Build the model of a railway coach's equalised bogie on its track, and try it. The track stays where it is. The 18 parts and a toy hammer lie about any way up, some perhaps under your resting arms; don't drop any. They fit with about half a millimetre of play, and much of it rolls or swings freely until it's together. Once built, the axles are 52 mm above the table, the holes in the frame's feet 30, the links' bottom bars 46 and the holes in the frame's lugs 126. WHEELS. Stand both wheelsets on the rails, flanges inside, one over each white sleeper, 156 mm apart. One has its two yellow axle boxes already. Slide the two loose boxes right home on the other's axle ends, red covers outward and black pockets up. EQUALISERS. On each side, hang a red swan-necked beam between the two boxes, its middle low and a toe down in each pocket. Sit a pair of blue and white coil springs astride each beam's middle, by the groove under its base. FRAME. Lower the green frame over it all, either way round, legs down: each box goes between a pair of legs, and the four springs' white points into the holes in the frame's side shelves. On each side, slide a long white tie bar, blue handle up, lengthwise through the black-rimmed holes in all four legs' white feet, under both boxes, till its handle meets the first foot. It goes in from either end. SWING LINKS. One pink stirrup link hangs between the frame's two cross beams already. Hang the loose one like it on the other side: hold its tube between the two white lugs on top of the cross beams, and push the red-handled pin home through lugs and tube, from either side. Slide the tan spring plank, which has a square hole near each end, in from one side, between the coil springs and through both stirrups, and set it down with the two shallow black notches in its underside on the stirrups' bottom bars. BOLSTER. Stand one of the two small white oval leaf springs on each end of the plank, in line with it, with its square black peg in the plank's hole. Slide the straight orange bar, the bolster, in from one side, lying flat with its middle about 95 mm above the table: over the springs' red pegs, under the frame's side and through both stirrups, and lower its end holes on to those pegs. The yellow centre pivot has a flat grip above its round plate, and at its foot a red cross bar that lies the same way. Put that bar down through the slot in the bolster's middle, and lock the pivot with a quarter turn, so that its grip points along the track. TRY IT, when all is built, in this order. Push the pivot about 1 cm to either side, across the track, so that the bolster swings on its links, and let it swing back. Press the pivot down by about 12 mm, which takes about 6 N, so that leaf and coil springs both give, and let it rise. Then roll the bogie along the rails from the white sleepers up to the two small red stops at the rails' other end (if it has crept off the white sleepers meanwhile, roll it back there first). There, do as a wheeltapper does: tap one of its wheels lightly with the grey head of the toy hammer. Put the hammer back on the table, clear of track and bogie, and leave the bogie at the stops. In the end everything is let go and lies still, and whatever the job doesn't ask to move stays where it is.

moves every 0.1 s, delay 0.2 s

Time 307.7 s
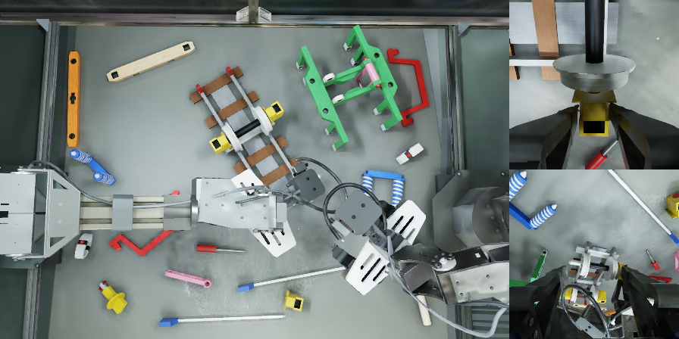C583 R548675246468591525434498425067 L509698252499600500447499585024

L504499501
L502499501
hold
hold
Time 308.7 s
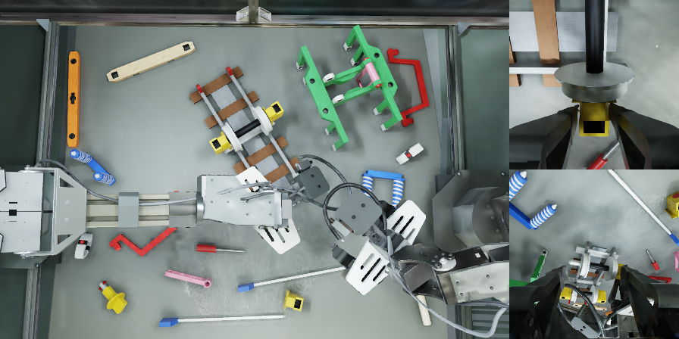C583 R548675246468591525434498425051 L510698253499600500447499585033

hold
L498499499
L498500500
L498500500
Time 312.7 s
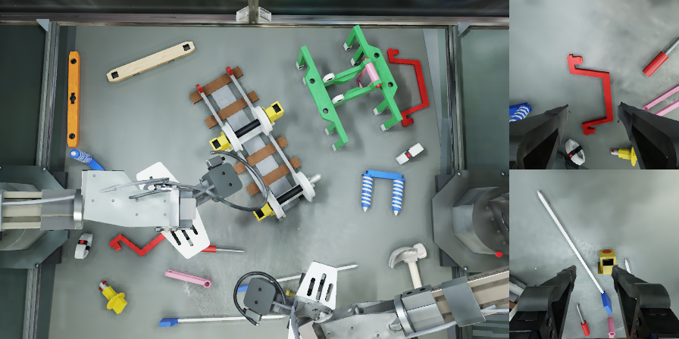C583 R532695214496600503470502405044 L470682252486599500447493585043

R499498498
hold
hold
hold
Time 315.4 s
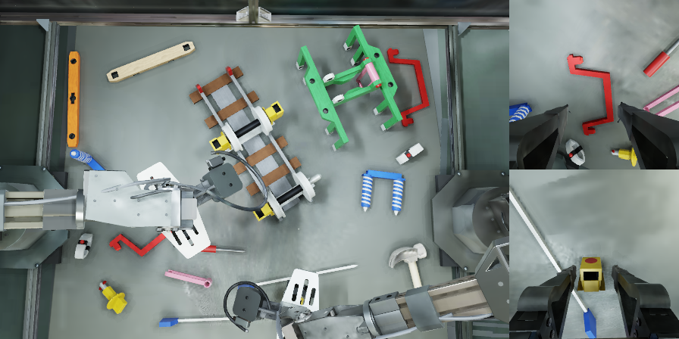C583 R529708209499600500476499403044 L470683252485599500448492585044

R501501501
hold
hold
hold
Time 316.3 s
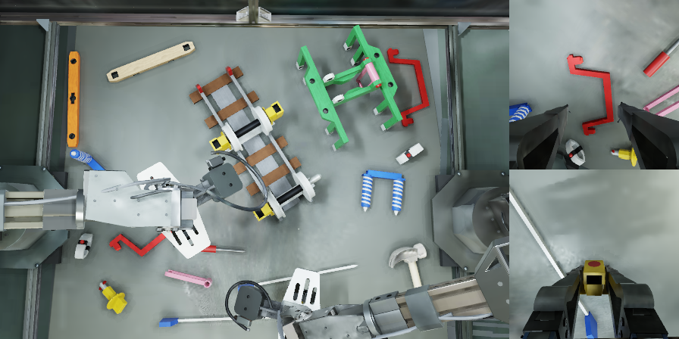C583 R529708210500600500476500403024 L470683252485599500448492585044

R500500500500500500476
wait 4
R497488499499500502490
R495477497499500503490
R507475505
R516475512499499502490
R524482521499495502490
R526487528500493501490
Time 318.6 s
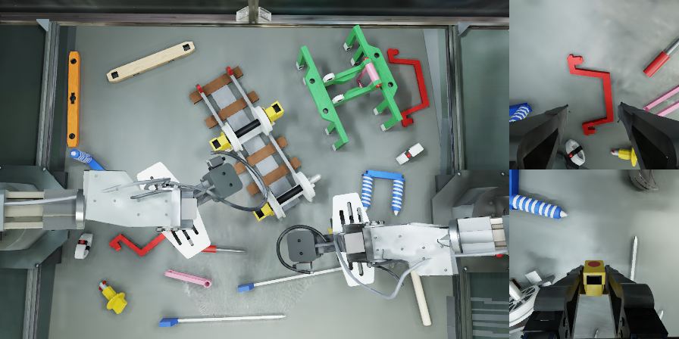C583 R552697248499600500519501402024 L470683252485599500448492585044

R510496538500490500490
R506496539500490500490
R502496539500489500490
R500496538500490500490
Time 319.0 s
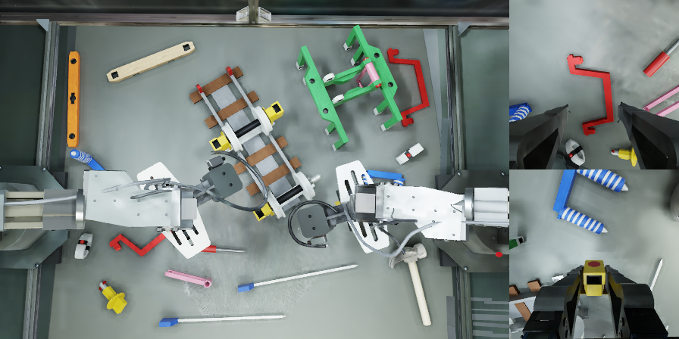C583 R556696262499600501535501406024 L470683252485599500448492585044

R493496534500491500490
R490497528500492500490
R489499523500493500490
R491500516500496500490
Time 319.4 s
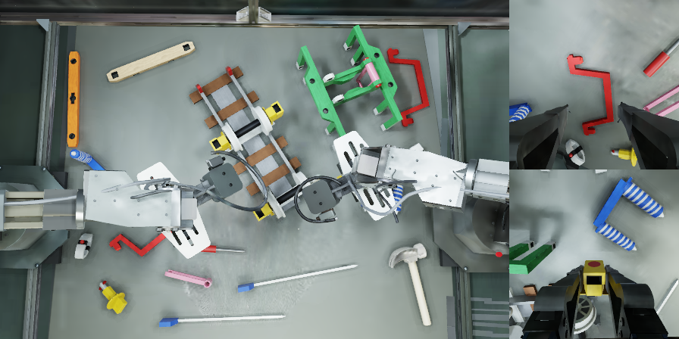C583 R555695272499600501546501411024 L470683252485599500448492585044

R489502511500498500490
R488503507500498500490
R488504505500498500490
R489503505500498500490
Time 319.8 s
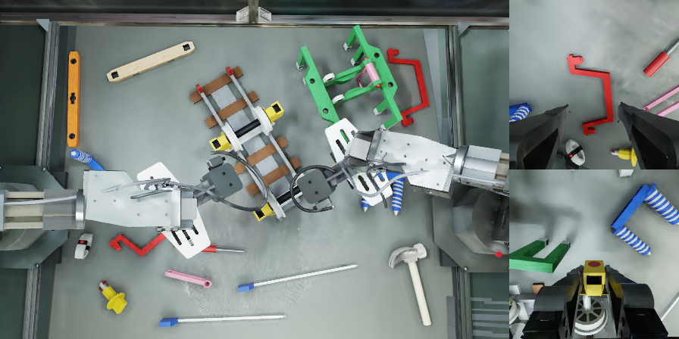C583 R552696276500600501551501414024 L470683252485599500448492585044

R490502503
R491502502
R492503501
R492503500
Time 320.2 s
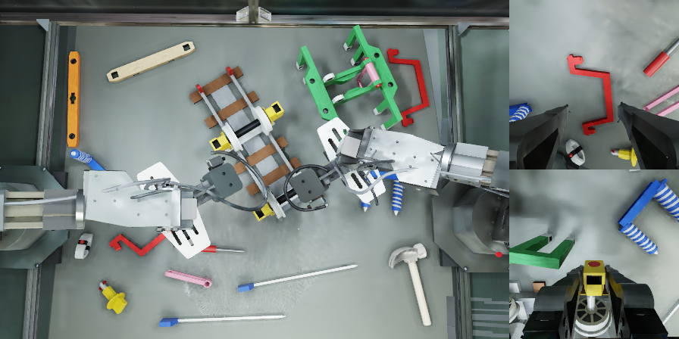C583 R550697277500600501552501414024 L470683252485599500448492585044

R492504499
R493502499
R494500499
R495499500
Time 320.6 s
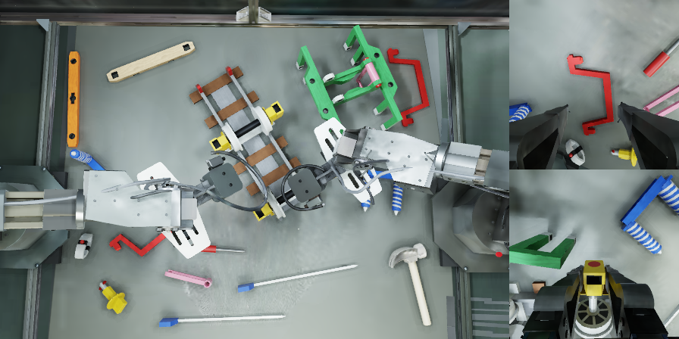C583 R550698277500600501552501415024 L470683252485599500448492585044

R495500500
R495500500
R496500500
R498499500
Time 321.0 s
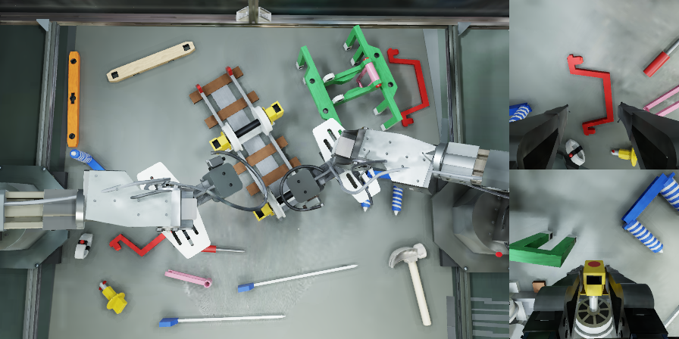C583 R549698277500600501552501414024 L470683252485599500448492585044

R498499499
hold
hold
hold
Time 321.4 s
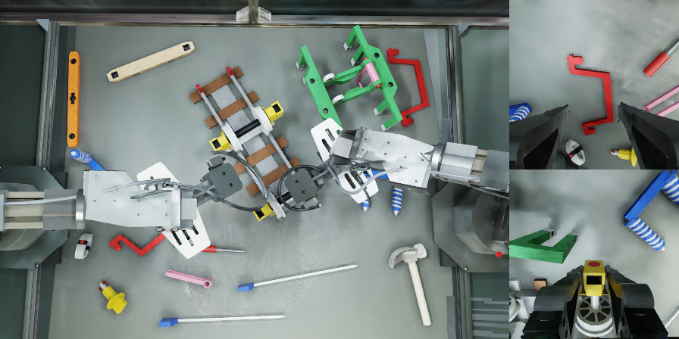C583 R548698277500600501552501414024 L470683252485599500448492585044

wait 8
R498500499
R497500497
R497500497
R497500497
R497500496499499500490
R497501497
R498501498
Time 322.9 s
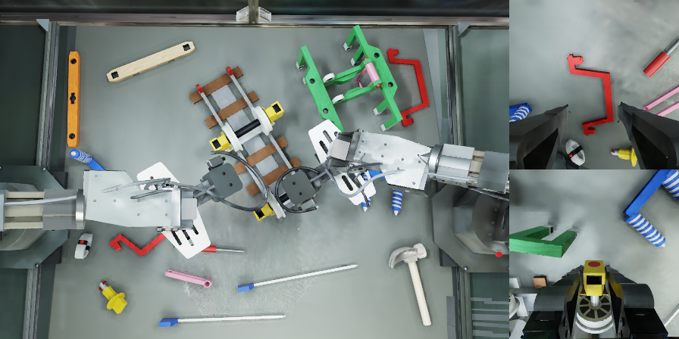C583 R547698276500600501551501414024 L470683252485599500448492585044

hold
R500500498
R499500498
R498500498
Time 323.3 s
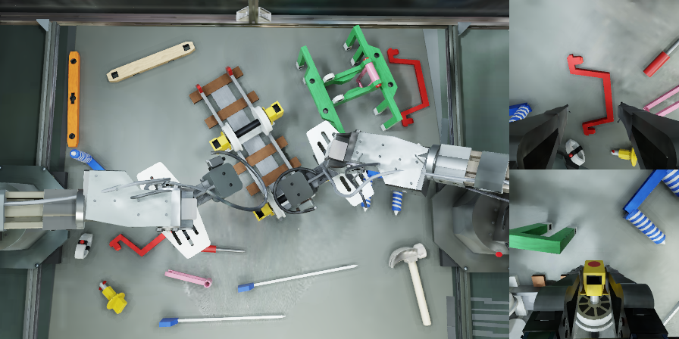C583 R546698275500600500552501414024 L470683252485599500448492585044

hold
R499500499
hold
R499500499
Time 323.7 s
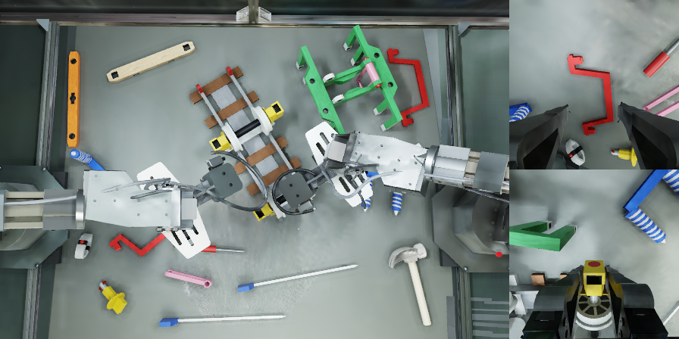C583 R545698275500600500552501415024 L470683252485599500448492585044

hold
R499500498
R499500499
R498500498
R497500498
R495500497
R496499498
R496499497
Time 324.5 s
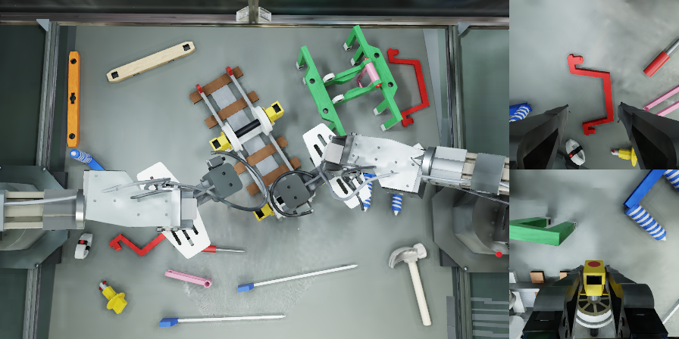C583 R544698274500600500552500415024 L470683252485599500448492585044

R496500497
R497500497
R496500498
R496500498
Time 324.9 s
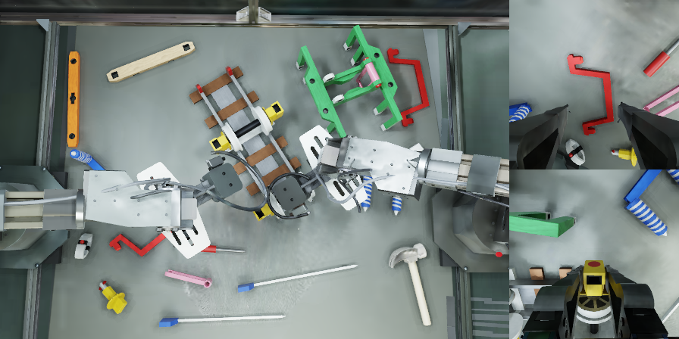C583 R543698273500600500552500415024 L470683252485599500448492585044

R496500498
R496499498
R496500498
R497500498
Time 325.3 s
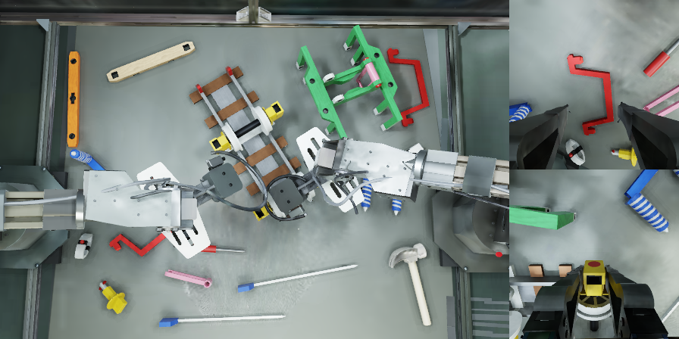C583 R542698273500600500552500415024 L470683252485599500448492585044

R497500497
R496499497
R496500497
R498499499
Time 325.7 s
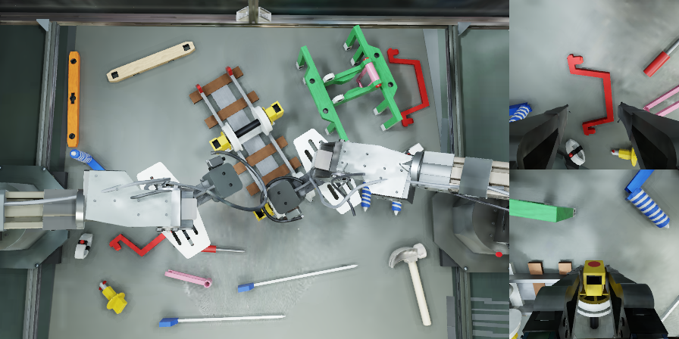C583 R540698272500600500552500415024 L470683252485599500448492585044

hold
hold
hold
R500500500500501500520 L498507497499499502488
R500500500500500500520 L496514494498497503488
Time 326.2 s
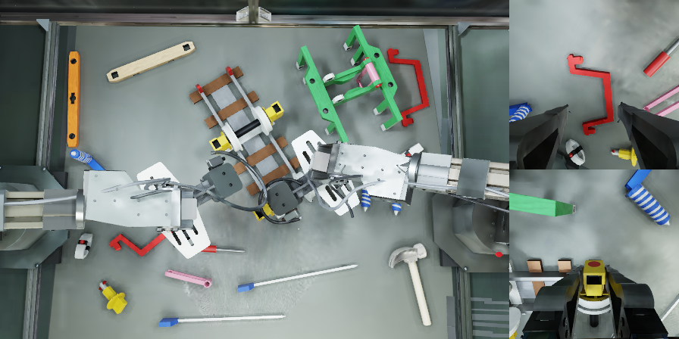C583 R540698271500600500552500415025 L470683252485599500447492585041

R500500500500500500516 L491524489495495504494
L487531485493494504500
R499491500 L486532485493493503500
R498483500501500502500 L487531486493493503500
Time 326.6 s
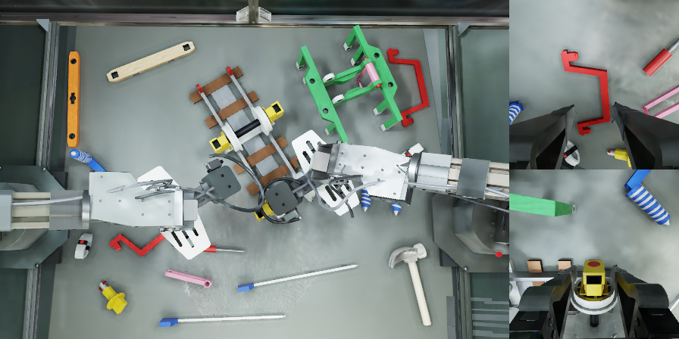C583 R540698271500600500552500415042 L468689249483598494444495583032

R503473501500501502500 L489525489495494503500
R509467502500502502500 L492520492496496502500
R522471497498506500500 L494512496498497501500
R530477491496509499500 L496507498
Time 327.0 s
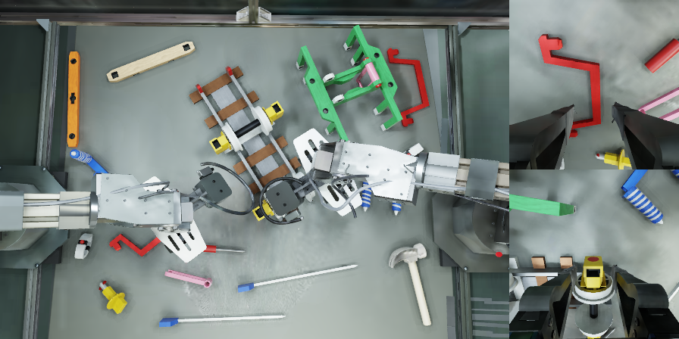C583 R541692271500600500552500414042 L465697244482597487439499580032

R526488491496508499500 L497504500
R523490484494511498500 L497503500
R520488477493515498500 L497502501
R518485472491517498500 L498502501
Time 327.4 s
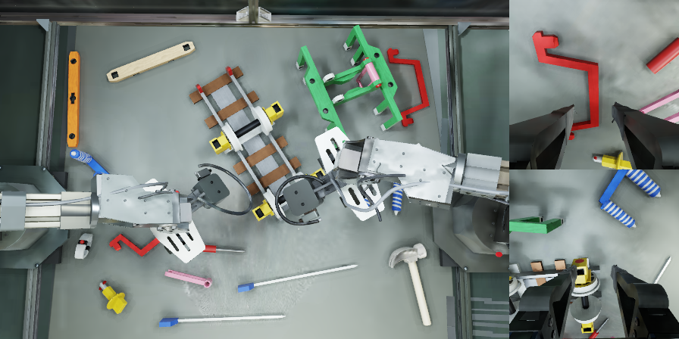C583 R549684266500600494540495408042 L465698244482597486439500579032

R515484470490518498500 L498502501
R512484469490518498500
R510484469490518498500
R509485468490518498500
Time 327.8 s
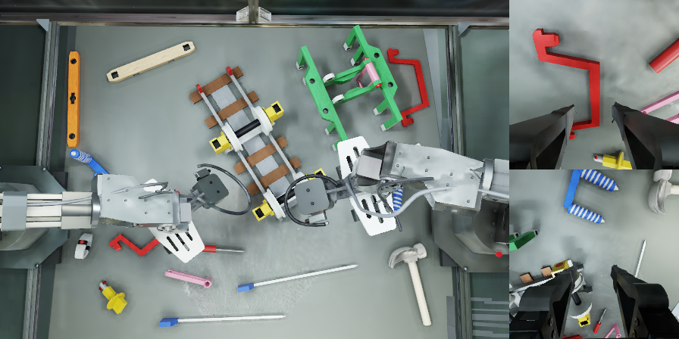C583 R553678256499599483517484403042 L464699244481597486438499579032

R507485469490519499500
R506485469490519498500
R506485469490518498500
R504485469489518498500
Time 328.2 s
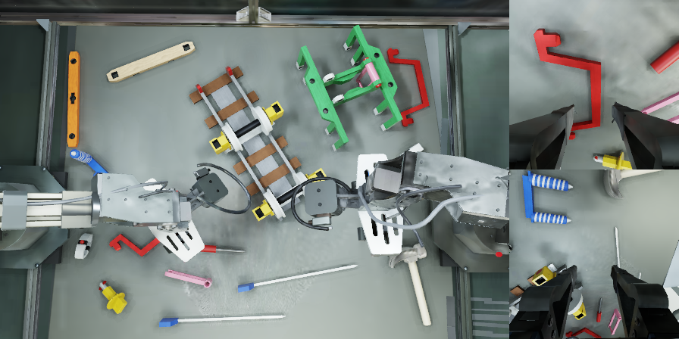C583 R554672246494596472492472404042 L464699244481597486438499579032

R502484470490518499500
R501485470490518498500
R499486470490518499500
R492486472491516500500
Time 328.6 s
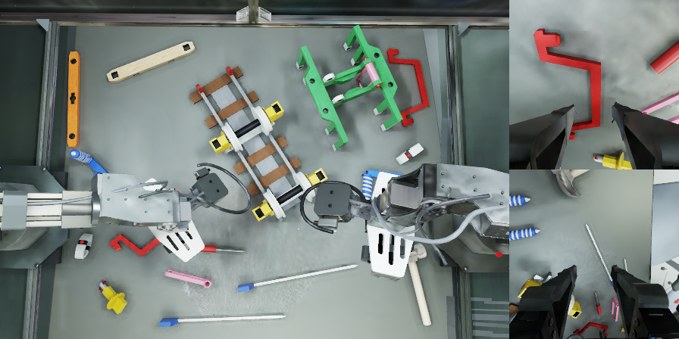C583 R554667236489593464472462412042 L464699244481597486438499579032

R488487477492514500500
R487489482494511500500
R485491487496508500500
R485494491497505500500
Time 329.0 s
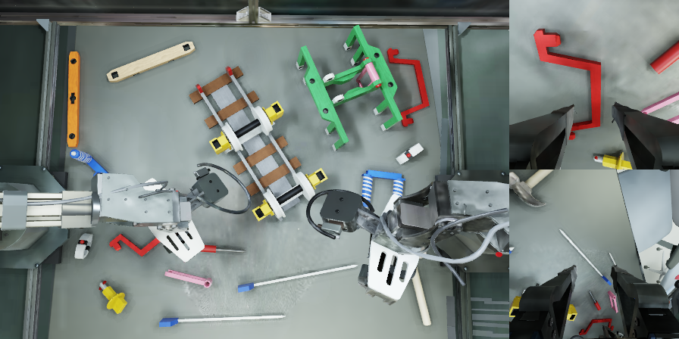C583 R551662227482589457455454423042 L464699244481597486438499579032

R486497493497504500500
R488499494498503500500
R489499495498503500500
R493499496
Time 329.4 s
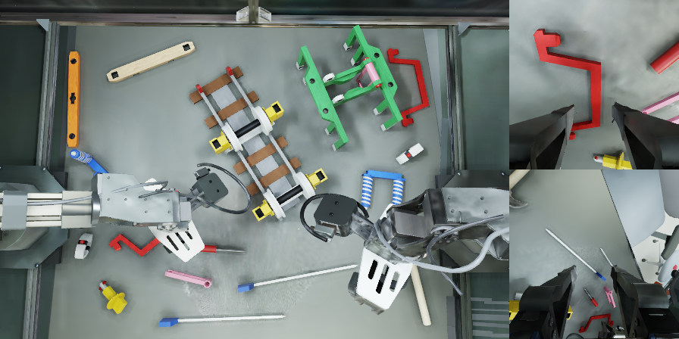C583 R548660225480588456451452427042 L464699244481597486438499579032

R494500498
R493499498
R492499498
R492500497499501500500
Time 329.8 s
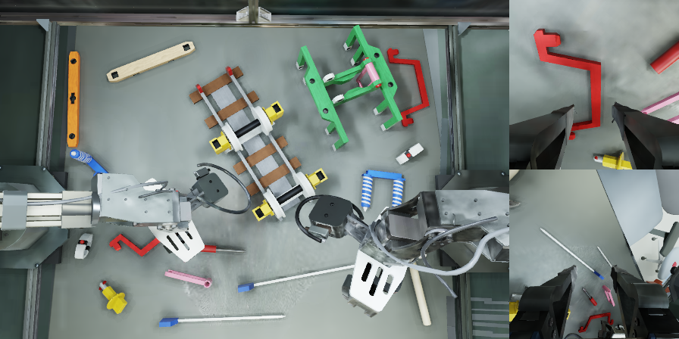C583 R545660224480587455450452428042 L464699244481597486438500579032

R492500497
R495500498
R496499499
R497500500
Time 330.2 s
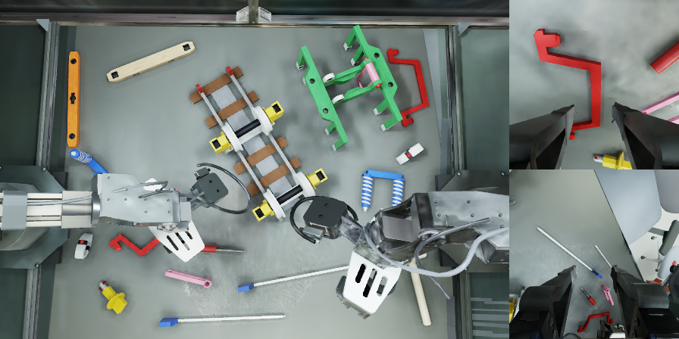C583 R544660224479587455449451429042 L464699244481597486438499579032

R498500500
R498501500
R498501500
hold
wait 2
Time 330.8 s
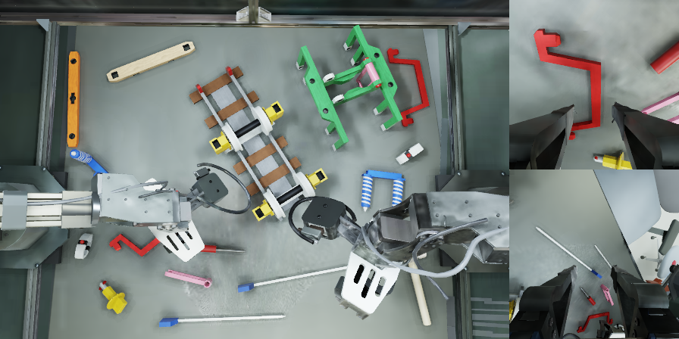C583 R543660223479587455449451429042 L464699244481597486438499579032

hold
L499505498499500501500
L497512496
L496516495
L497516495498499500500
L497514495
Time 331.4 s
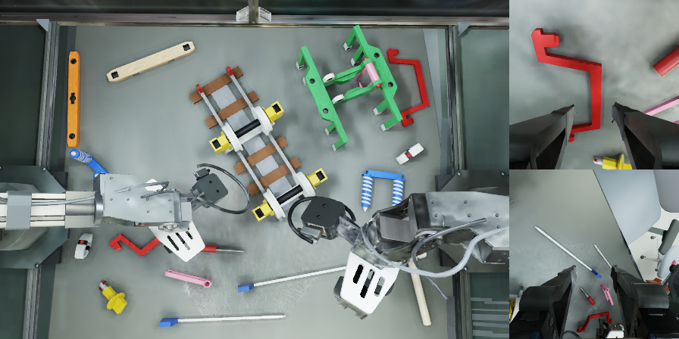C583 R543660223479587455449451429042 L464702244480597485438499578032

L498510496
L499509497
L499509498
L500509498
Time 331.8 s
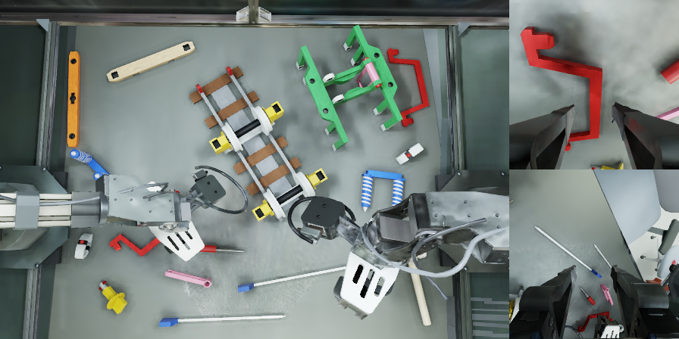C583 R543660223479587455449451429042 L463706243481597484436500577032

L499507498
L499506497
L499506497
L499504498
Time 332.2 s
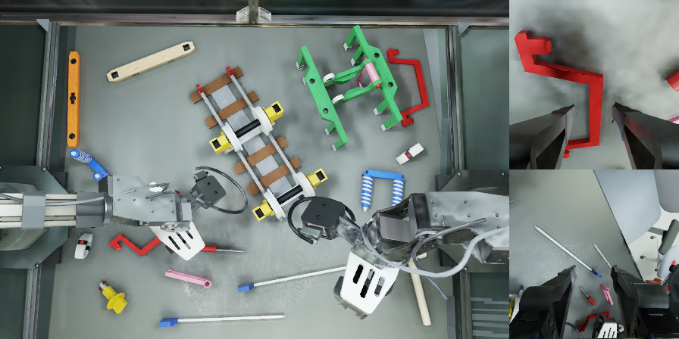C583 R543660223479587455449451429042 L463708243481597484436500577032

L499503498
L498501498
L499501498
L499501498
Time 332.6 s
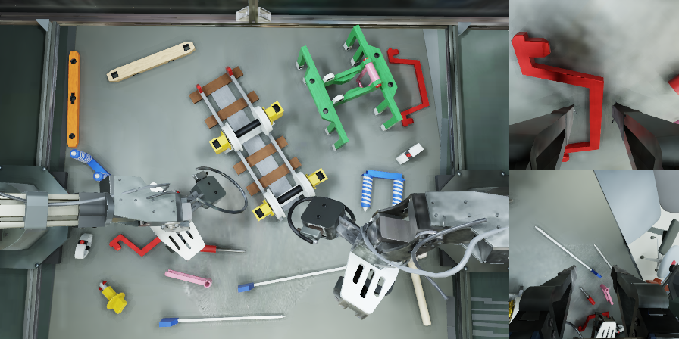C583 R543660223479587455449451429042 L463709243481597484436500577032

L500501498
L499500498
L499500498
hold
hold
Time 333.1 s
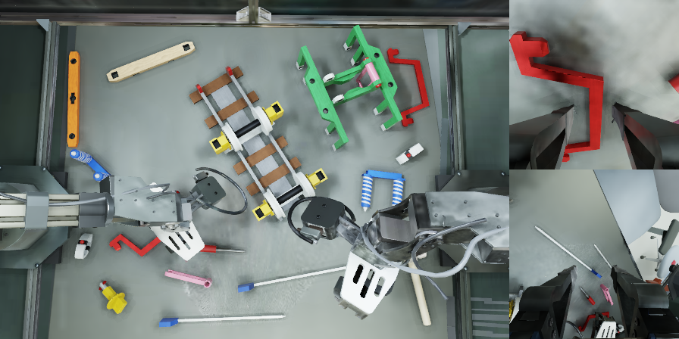C583 R543660223479587455449451429042 L462709242480597483437500577032

hold
hold
R500500500500500500482 L500500500500500500468
R500500500500500500482 L500500500500500500468
R500500500500500500490 L500500500500500500482
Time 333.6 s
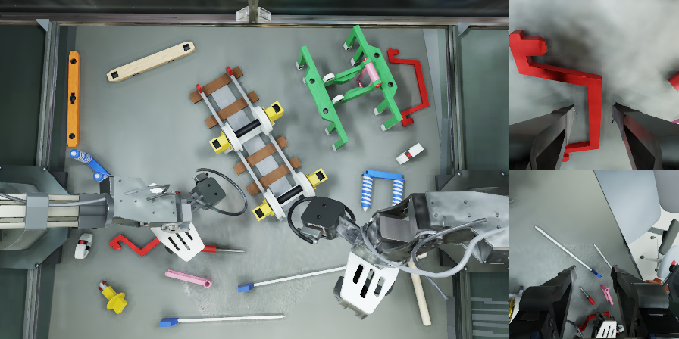C583 R543660223479587455449451429035 L462709242480597483437501578019

L500500500500500500489
L500500500500500500489
L500500500500500500489
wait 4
L504490501501500499490
L508480501501501497490
L510473501504504497490
